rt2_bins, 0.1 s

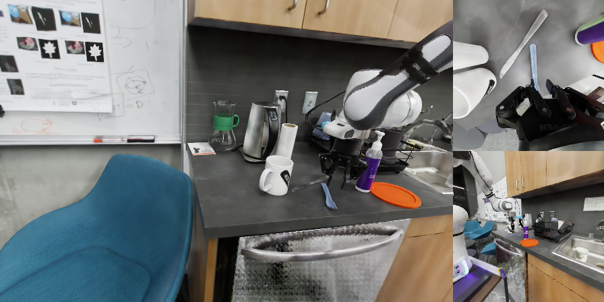R 444 -103 57, 3 0 -100, -79 -62 -2, 37. Camera 105 572 410, 75 -54 -38, -55 -83 8

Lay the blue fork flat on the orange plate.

0 129 128 126 128 128 129 147
